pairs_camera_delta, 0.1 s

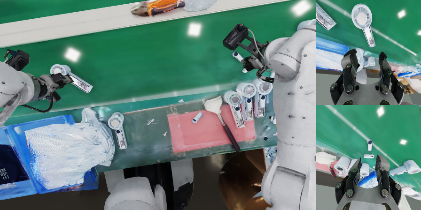R 310 -165 648, -1 -23 97, 63 -76 -17, 41. L -315 -63 626, 10 -13 99, 77 -62 -16, 59. Camera 759, 0 20 -98

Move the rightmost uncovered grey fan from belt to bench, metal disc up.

R: position x=+5 y=-6 z=+7 rotation rx=+0.0 ry=+1.1 rz=-0.5 grip=-1 | L: position x=-5 y=-16 z=+29 rotation rx=+2.7 ry=-2.7 rz=-15.7 grip=-1
